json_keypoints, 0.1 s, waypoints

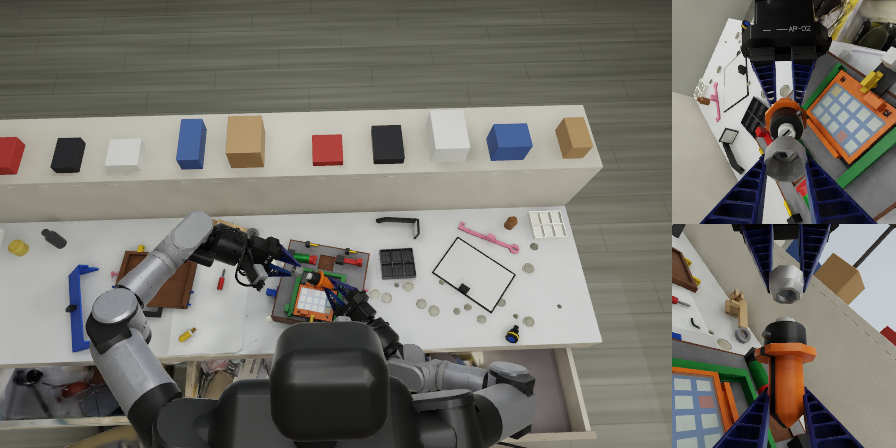R 376 -28 146, 74 67 -1, 51 -55 66, 26. L 400 58 202, -21 -82 -54, -50 56 -66, 31. Camera -1 -26 1341, 42 -2 -91, -4 -100 1
{"right": {"points": [287.1, -108.6, 146.8, 364.3, -15.3, 130.5, 387.5, -40.5, 161.0]}, "left": {"points": [425.2, 155.8, 266.7, 387.1, 72.2, 185.4, 412.3, 43.6, 218.9]}}

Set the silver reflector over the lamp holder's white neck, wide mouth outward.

{"right": {"points": [290.6, -105.8, 151.6, 374.3, -19.7, 143.7, 384.4, -30.6, 157.1]}, "left": {"points": [425.5, 155.8, 266.6, 394.7, 63.5, 195.6, 404.7, 52.3, 208.7]}}
